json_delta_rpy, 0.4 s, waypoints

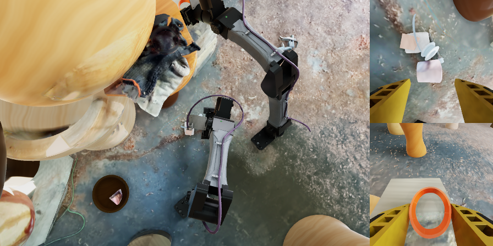R 609 -232 229, 83 -2 -56, 0 -100 3, 62. L 221 -12 85, 28 0 -96, 69 -69 20, 75. Camera 174 145 994, 11 -9 -99, -64 -77 0

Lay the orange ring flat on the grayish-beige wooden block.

{"right": {"position": {"x": 4.4, "y": 2.3, "z": -21.4}, "rotation": {"roll": 0.1, "pitch": 1.9, "yaw": 0.0}, "grip": 0.63}, "left": {"position": {"x": 2.0, "y": -0.9, "z": -36.9}, "rotation": {"roll": 3.9, "pitch": 3.0, "yaw": -0.4}}}
